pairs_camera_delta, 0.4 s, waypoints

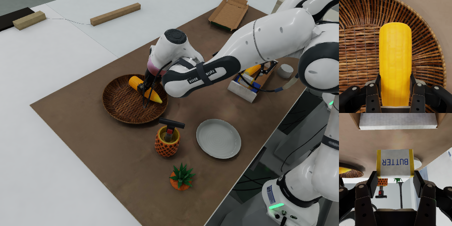R 347 -165 971, -51 85 12, 80 53 -29, 59. L -105 -100 983, -36 40 84, 62 -57 54, 45. Camera 761, 13 -60 -79

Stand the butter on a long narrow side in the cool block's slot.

R: position x=+21 y=-7 z=+41 rotation rx=+0.1 ry=-0.1 rz=+1.2 grip=-40 | L: position x=+0 y=+0 z=+0 rotation rx=+0.2 ry=-0.3 rz=+0.2 grip=-39
